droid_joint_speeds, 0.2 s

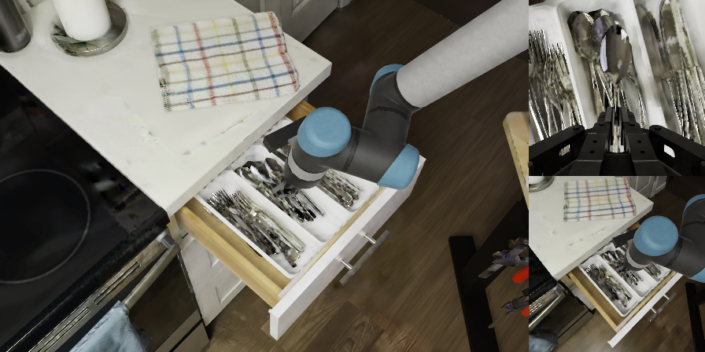R joints -196 -45 102 -158 -99 42, 655 -94 -81, 13 -21 -97, -85 -52 0, 7. Camera 715 465 877, 0 -52 -85, -100 1 -1

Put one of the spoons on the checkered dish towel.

[0.00, -0.02, 0.01, 0.01, 0.00, 0.00, 1.00]
